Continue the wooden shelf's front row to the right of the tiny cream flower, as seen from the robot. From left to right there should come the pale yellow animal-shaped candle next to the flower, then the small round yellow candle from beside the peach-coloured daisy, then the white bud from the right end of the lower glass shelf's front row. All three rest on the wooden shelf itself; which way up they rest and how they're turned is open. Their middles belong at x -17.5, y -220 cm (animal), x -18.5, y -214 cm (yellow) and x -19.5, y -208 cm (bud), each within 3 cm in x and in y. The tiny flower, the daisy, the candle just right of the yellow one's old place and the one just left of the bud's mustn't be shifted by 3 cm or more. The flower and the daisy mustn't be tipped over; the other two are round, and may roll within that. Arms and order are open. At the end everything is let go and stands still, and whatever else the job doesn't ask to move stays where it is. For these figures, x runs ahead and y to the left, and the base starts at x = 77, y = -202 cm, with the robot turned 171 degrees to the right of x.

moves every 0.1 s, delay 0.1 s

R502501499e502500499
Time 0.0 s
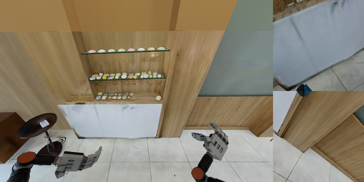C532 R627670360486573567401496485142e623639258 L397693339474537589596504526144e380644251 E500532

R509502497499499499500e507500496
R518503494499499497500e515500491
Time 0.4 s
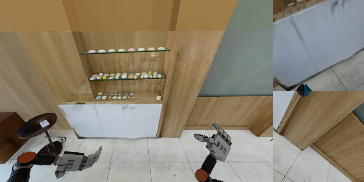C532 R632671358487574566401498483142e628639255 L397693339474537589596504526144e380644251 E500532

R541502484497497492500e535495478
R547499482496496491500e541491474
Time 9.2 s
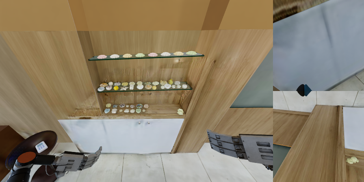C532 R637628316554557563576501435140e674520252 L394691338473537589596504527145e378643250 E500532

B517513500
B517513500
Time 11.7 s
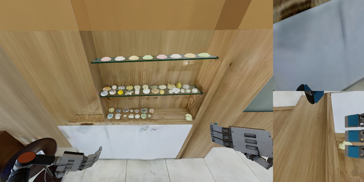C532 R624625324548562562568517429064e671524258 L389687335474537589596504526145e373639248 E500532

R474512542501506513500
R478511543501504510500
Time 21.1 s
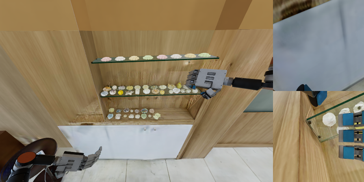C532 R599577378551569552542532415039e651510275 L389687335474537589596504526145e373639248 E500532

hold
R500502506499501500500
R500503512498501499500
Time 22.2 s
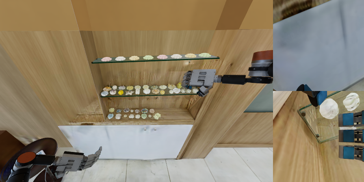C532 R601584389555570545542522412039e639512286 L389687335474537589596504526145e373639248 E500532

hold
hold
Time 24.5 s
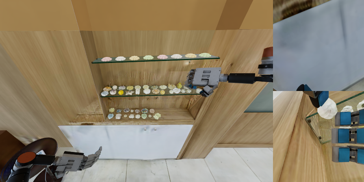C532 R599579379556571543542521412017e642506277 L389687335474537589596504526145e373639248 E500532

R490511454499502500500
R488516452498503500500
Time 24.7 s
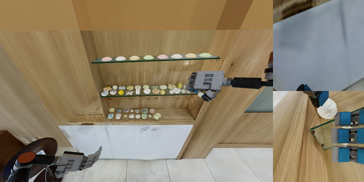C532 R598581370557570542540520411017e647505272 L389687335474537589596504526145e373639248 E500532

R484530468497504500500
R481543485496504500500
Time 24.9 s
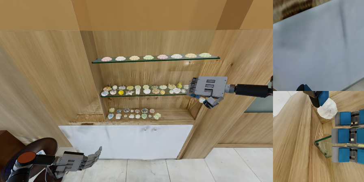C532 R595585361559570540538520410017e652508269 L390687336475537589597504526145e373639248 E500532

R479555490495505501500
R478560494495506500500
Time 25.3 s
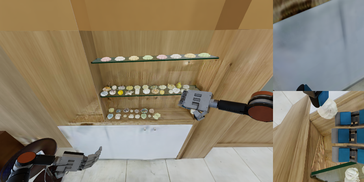C532 R585607359562571532531515406017e645516284 L389687335474537589596504526145e373639248 E500532

R480550501496504499500
R482545507496504498500e461523529
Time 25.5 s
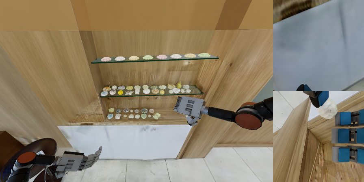C532 R581618359563572528528513405017e636520293 L389687335474537589596504526145e373639248 E500532

R483533520498503499500e467522523
R485524528498502499500
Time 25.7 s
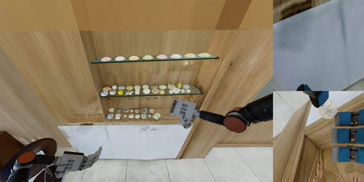C532 R577627362565572525525510404017e629525299 L389687335474537589596504526145e373639248 E500532

R486521532498503499500
R486521535498503500500
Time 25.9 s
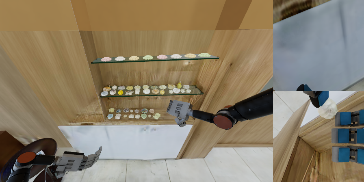C532 R575632369566572522523509403017e624530303 L389687335474537589596504526145e373639248 E500532

R487520533499502500500
R487518532499502499500
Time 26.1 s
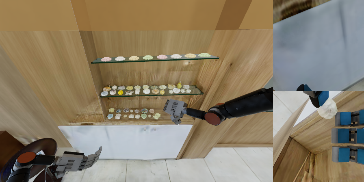C532 R572636376566572520521507403017e620536306 L389687335474537589596504526145e373639248 E500532

R491515521
R495511512
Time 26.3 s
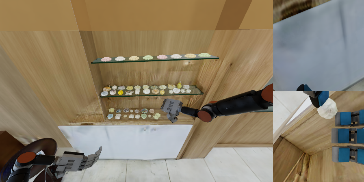C532 R569640383567572518520506402017e617541308 L389687335474537589596504526145e373639248 E500532

R498510508
R499509506
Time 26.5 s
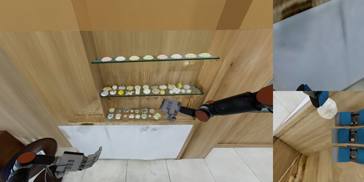C532 R569642385567572518520506402017e616544309 L389687335474537589596504526145e373639248 E500532

R500509505
R500510504
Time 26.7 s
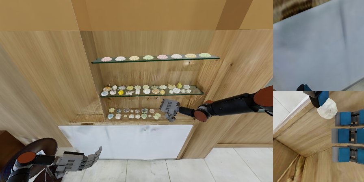C532 R569644386567572518520506402017e616546310 L389687335474537589596504526145e373639248 E500532

R499506502
hold
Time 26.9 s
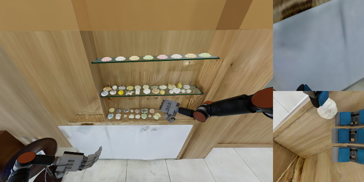C532 R569646387567572518520506402017e615548310 L389687335474537589596504526145e373639248 E500532

hold
hold
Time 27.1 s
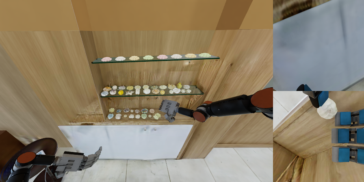C532 R569646387567572518520507402017e615548310 L389687335474537589596504526145e373639248 E500532

R500500499499501500527
R500500499499501500527
R500500500500500500511
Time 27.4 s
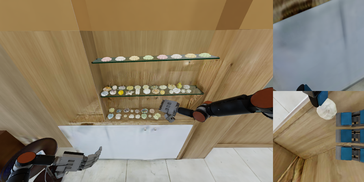C532 R569646387567572517519506402033e615548310 L389687335474537589596504526145e373639248 E500532

hold
hold
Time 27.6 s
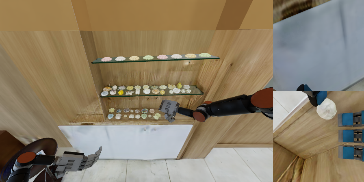C532 R569646387567572518519506402038e615548310 L389687335474537589596504526145e373639248 E500532

hold
R496494496
R492488492
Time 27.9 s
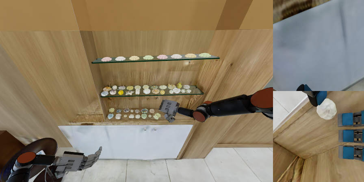C532 R568645386567572517519506402038e615547310 L389687335474537589596504526145e373639248 E500532

R490484488
R488482485501500501500
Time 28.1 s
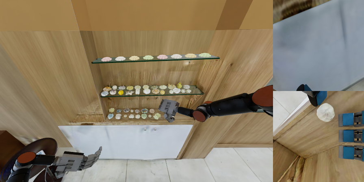C532 R566643384567572517519506402039e614544309 L389687335474537589596504526145e373639248 E500532

R487483475501502503500
R487485465501503505500
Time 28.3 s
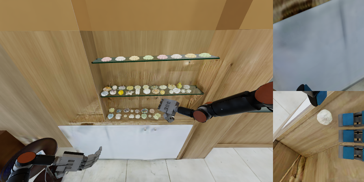C532 R563639380566573517518507402039e612540308 L389687335474537589596504526145e373639248 E500532

R485485453502504508500
R483484445503505509500
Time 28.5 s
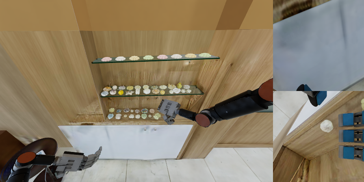C532 R560635372563576517515509402039e610535307 L389687335474537589596504526145e373639248 E500532

R484474458503504509500
R483463471503504509500
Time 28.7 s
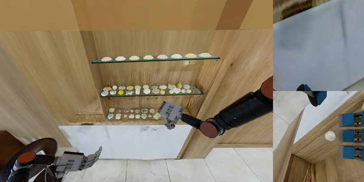C532 R556631361558580517511513401040e609531305 L389687335474537589596504526145e373639248 E500532

R483450488503505509500
R483442499503505510500
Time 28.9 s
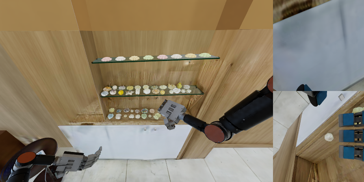C532 R552622356553583516506516401040e608526303 L389687335474537589596504526145e373639248 E500532

R484439504504505510500e499462477
R483439504504505509500e496463474
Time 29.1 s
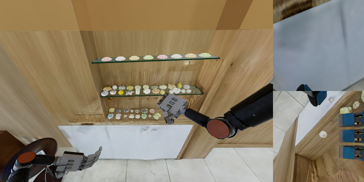C532 R549609356547587516501518402040e609518298 L389687335474537589596504526145e373639248 E500532

R483438504504505509500
R483439504504504510500
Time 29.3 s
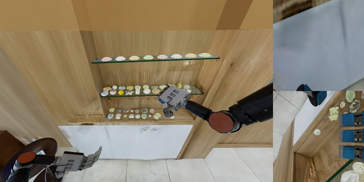C532 R545596357541589517495521402040e608511293 L389687335474537589596504526145e373639248 E500532

R486454513504504508500
R488469522503504507500e493492492
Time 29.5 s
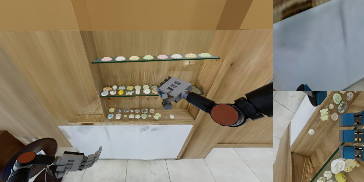C532 R542584359535592518491523403040e609506289 L390687335474537589596504526145e373639248 E500532

R489482532502503506500e492502502
R491491541502502504500
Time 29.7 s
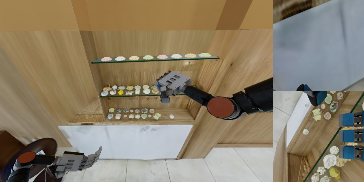C532 R539578365531593519486524404040e607505288 L390687335474537589596504526145e373639248 E500532

R493497531501502504500
R496498522501502503500
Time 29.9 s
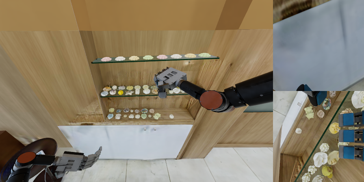C532 R538576373528594520484525405040e606508291 L389687335474537589596504526145e373639248 E500532

R498499511
R499500502
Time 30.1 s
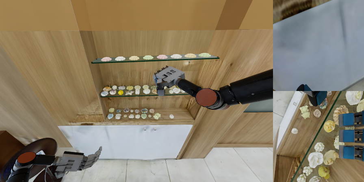C532 R537576377527594520483525405040e606510293 L389687335474537589596504526145e373639248 E500532

hold
hold
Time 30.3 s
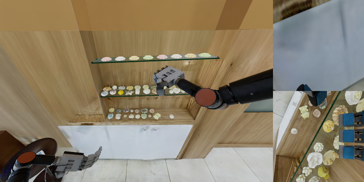C532 R537576377527594520483525405040e606510293 L389687335474537589596504526145e373639248 E500532

hold
R502502506
R504505512500500499500
R507509519499500498500
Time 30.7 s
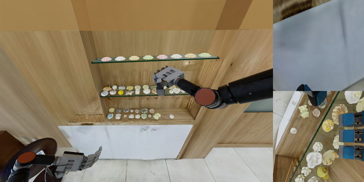C532 R537577379527594520483526405040e606511294 L389687335474537589596504526145e373639248 E500532

R508511524
R507511519500500499500
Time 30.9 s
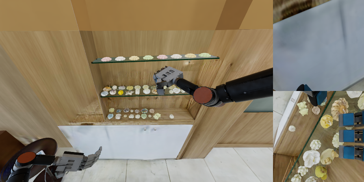C532 R539579384529594520483525405040e606513295 L389687335474537589596504526145e373639248 E500532

R506510511499499498500
R505510507
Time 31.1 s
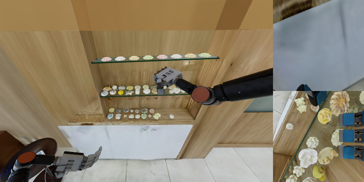C532 R541582387530593519485525404040e607516298 L389687335474537589596504526145e373639248 E500532

R505510505
R505510503
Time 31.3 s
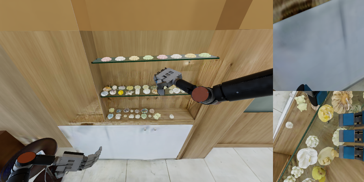C532 R541583388530593519485525404040e608517298 L389687335474537589596504526145e373639248 E500532

R505509503
R503505502
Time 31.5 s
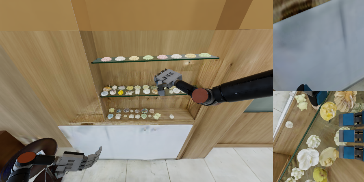C532 R542585389530593519485525404040e608519299 L389687335474537589596504526145e373639248 E500532

R501502500
hold
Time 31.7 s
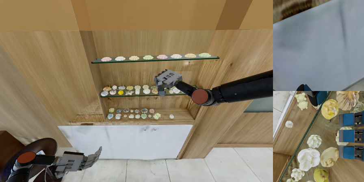C532 R543586389530593519485525404040e609519300 L389687335474537589596504526145e373639248 E500532

hold
R500500500500500499475
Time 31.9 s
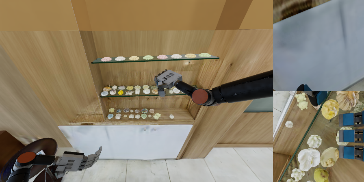C532 R543586389530593519485525404040e609519300 L389687335474537589596504526145e373639248 E500532

R500500500500500499475
hold
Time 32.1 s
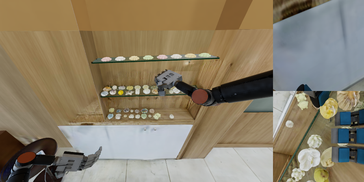C532 R543586389531593519485525404016e609519300 L389687335474537589596504526145e373639248 E500532

hold
hold
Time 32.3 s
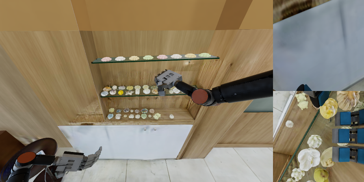C532 R543586389531593519485525404018e608519300 L389687335474537589596504526145e373639248 E500532

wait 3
R501494495
R502488490
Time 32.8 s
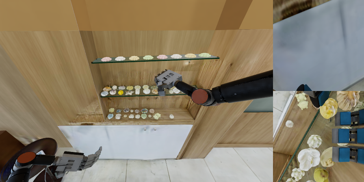C532 R543586389531593519485525404017e609518299 L389687335474537589596504526145e373639248 E500532

R502486489
R502486489
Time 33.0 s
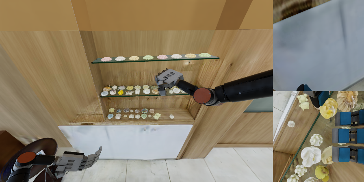C532 R543583386531593519485524404017e609516297 L389687335474537589596504526145e373639248 E500532

R502491494
R501497499
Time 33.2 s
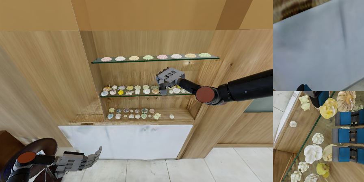C532 R544581384531593519485525404017e610514296 L389687335474537589596504526145e373639248 E500532

hold
hold
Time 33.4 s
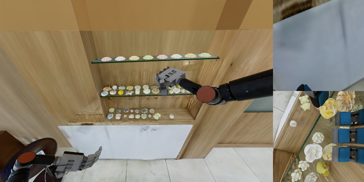C532 R544580384531593519485525404017e610513295 L389687335474537589596504526145e373639248 E500532

R500503493
R501506486
R502512472
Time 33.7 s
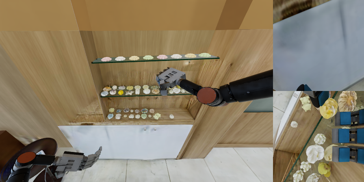C532 R544581382531593519485525404017e610513295 L389687335474537589596504526145e373639248 E500532

R503517460
R504522456
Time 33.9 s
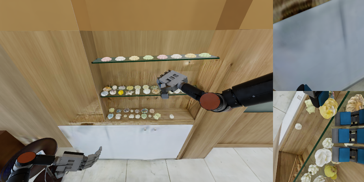C532 R544585372531593519485525404017e610512294 L389687335474537589596504526145e373639248 E500532

R504527454
R505541470498500500500
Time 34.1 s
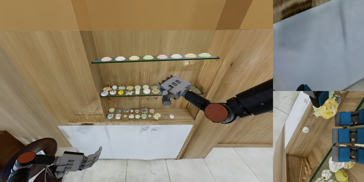C532 R545589365531593519485525404017e609512294 L389687335474537589596504526145e373639248 E500532

R506552488e484528519
R508558495e483537522
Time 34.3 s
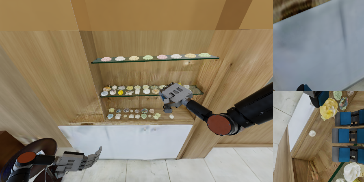C532 R546599360530594518484524404017e606516297 L389687335474537589596504526145e373639248 E500532

R508559498
R508560498
